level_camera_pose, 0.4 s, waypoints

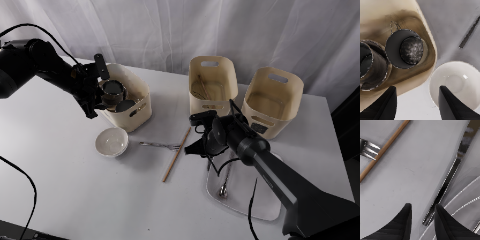R 85 560 276, -11 97 23, 96 4 27, 23. L -232 427 376, 21 93 31, 37 22 -90, 41. Camera 641, 0 82 58, 100 0 0
R521640319489597523596504527023 L442607344521593531537522410041

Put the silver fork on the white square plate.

R501642327471593521564503577023 L442607344521593531537522410042
